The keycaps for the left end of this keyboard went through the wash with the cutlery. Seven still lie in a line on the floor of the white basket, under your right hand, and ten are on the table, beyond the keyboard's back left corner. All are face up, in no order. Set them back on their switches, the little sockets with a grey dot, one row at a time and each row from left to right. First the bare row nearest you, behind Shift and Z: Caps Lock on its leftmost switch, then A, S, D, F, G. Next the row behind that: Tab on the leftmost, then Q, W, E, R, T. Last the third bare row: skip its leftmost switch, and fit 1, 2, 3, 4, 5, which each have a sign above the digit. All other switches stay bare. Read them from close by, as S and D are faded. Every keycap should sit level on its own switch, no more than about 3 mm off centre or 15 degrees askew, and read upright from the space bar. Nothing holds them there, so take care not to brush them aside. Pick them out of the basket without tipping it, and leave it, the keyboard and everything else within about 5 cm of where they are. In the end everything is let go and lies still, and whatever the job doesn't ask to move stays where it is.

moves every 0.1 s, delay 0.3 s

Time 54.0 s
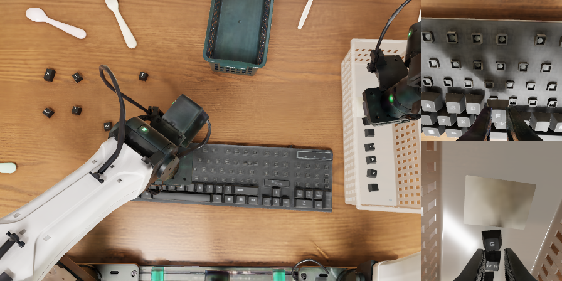C578 R582673298501600502599499512017 L477671271500600503600500493014

L501491505505501499500
L501492505504501499500
L501495503
L500498502
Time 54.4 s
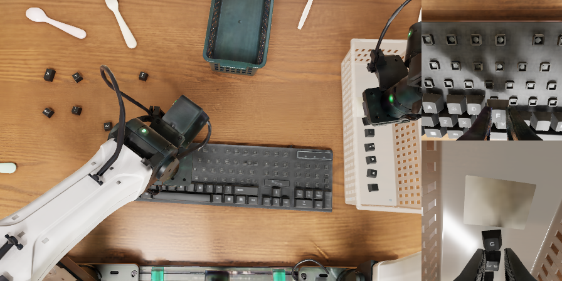C578 R582673298501600502599499512017 L477670271500600505600500491014

hold
hold
hold
R500503499499500501514 L500502499
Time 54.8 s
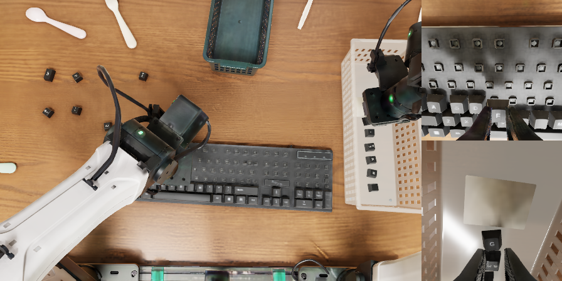C578 R582673298501600502599499512017 L477669272500600507600501491014

R500506499498500501514 L500505497
R500511497497500501507 L498509494
R500513497496500501500 L495513490
R500511498497500501500 L495512490
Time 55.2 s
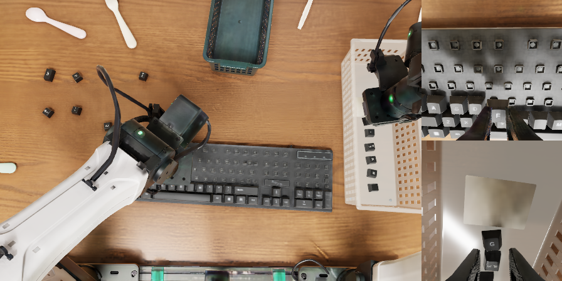C578 R582674298500600501599499512030 L477669273501600508600500491014

R500509499497500501500 L496510491
R500504500 L498506494
R501501502 L498504496
R501499503 L498502497
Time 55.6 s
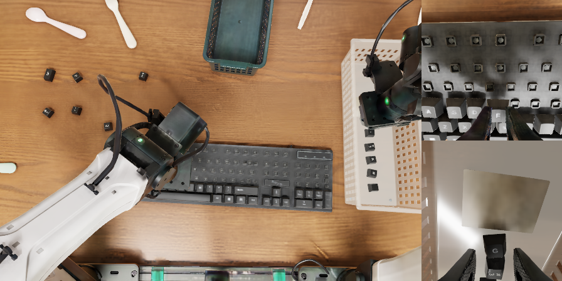C578 R581677296499600496599501512030 L476672270501600508599500490014

R501499504 L498502497
R501499504 L498502497
R501499503 L498503497
R501499503 L499502497
R501499503 L499501498
R501499502
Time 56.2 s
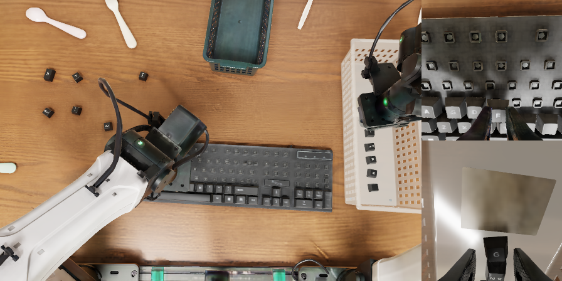C578 R581678296499600495599501512030 L476673270501600507599500490013

hold
hold
hold
hold
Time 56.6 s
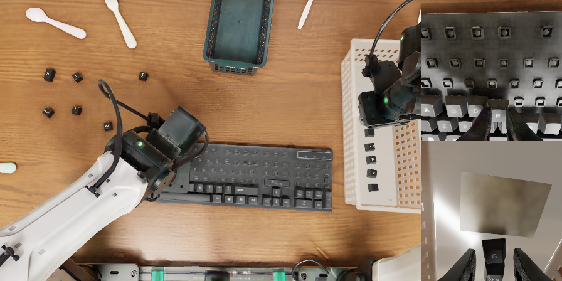C578 R582678297499600496599501512030 L476673269500600507600500491013

L500500500500500500514
L500500500500500500505
hold
hold
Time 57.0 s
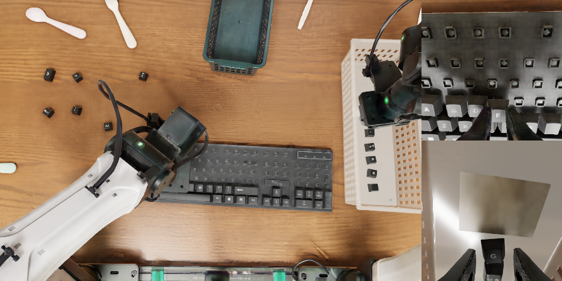C578 R582678297499600496599501512030 L476673269501600507600500491020

hold
hold
hold
hold
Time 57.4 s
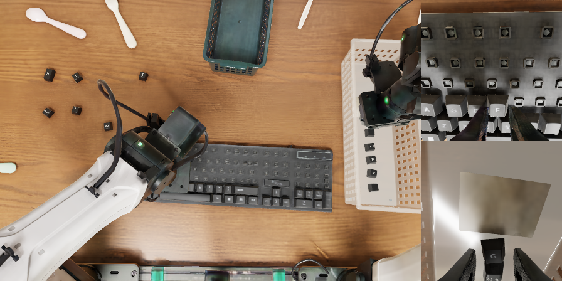C578 R582678297499600496599501512030 L476673269501600507600500491019

hold
L503491503504500498500
L506481507508500495500
L494473515506501496500
L480471522503501498500
L459480536500503501500
L449485550500506500500
L443492554499509500500
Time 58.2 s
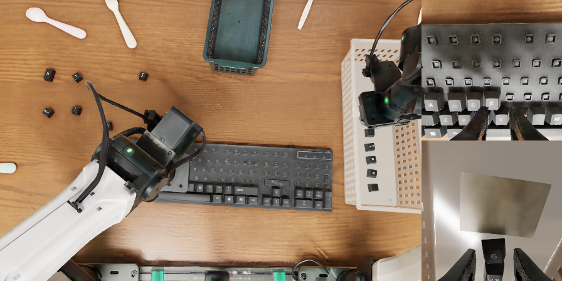C578 R582678297499600496599501512030 L474667271503599512600498492019

L441499552496512501500
L441503550495514500500
L441502552496514499500
L441502552497514499500
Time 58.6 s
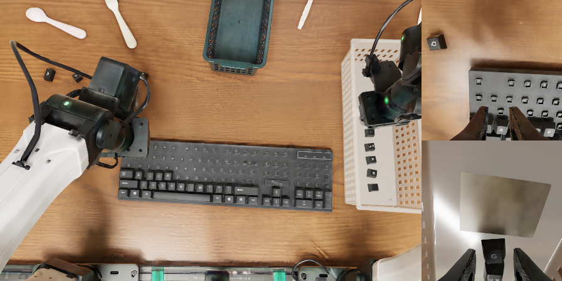C578 R582678297499600496599501512030 L454663288501599512600500495019

L441502553497513499500
L440503553497512499500
L438504553498511499500
L441507550498511499500
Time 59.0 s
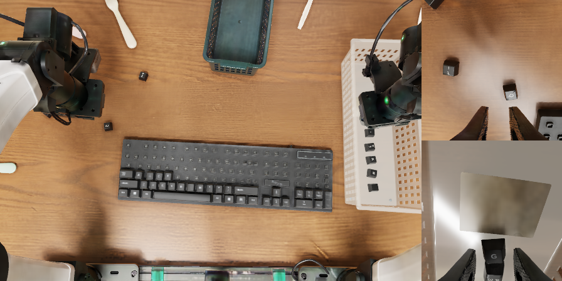C578 R582678297499600496599501512030 L433663306499600508599502489019

L444509546498510499500
L456517535498509499500
L465525525498508499500
L479526511497507499500
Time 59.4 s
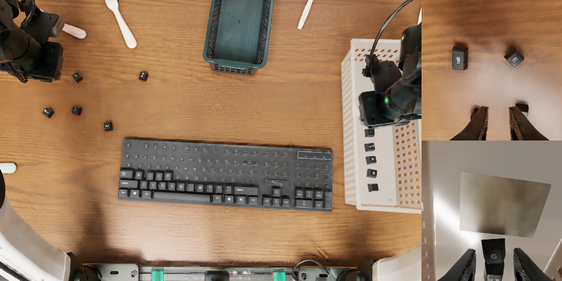C578 R582678297499600496599501512030 L413664323499600505599502483019

L488524504497505499500
L493516500498503499500
L494511501
L494510501
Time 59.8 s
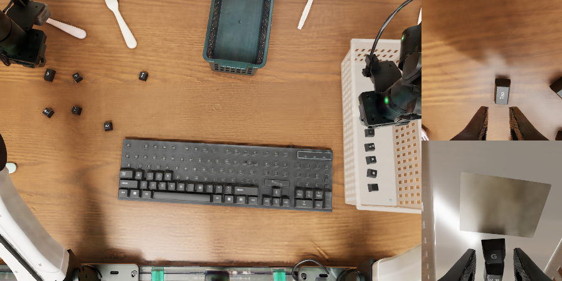C578 R582678297499600496599501512030 L406670328499600503597502478019

L495510500
L495510500
L495510500
L495509500
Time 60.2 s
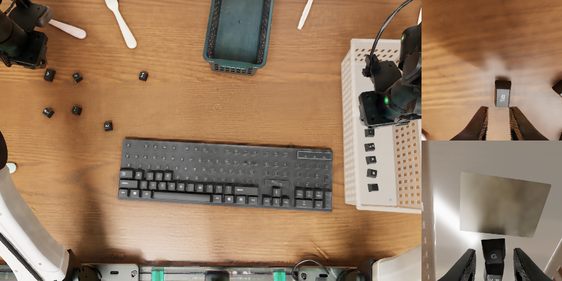C578 R582678297499600496599501512030 L406670329499600503597502477019

L496506501
L498501503
L499497503
L500497503
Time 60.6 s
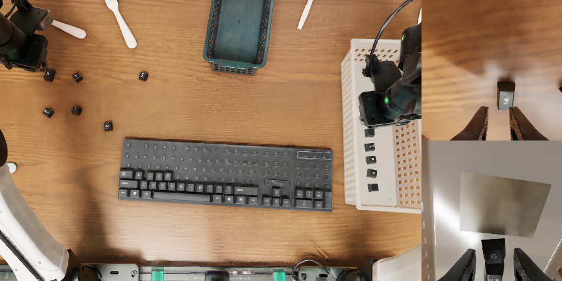C578 R582678297499600496599501512030 L405673328500600501597501476019

L501498501
hold
hold
hold
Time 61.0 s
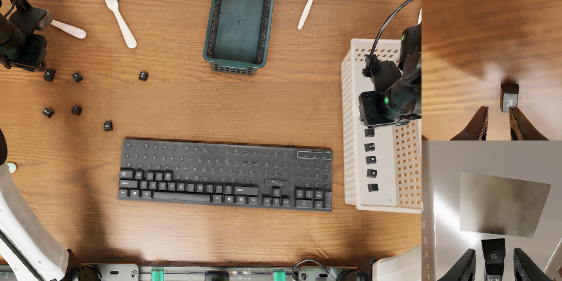C578 R582678297499600496599501512030 L405673328499600502597501476019

R500500500500500500479
R500500500500500500479
R500500500500500500490
R500500500500500500494
R500500500500500500494
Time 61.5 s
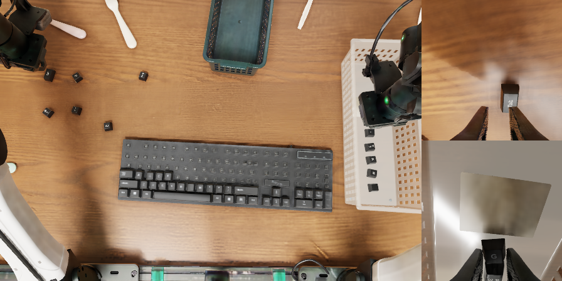C578 R582678297499600496599501512015 L405673328499600502597501476019

R500500500500500500494
R500490503504500499490
R501480507507500499490
R501462506507500499504
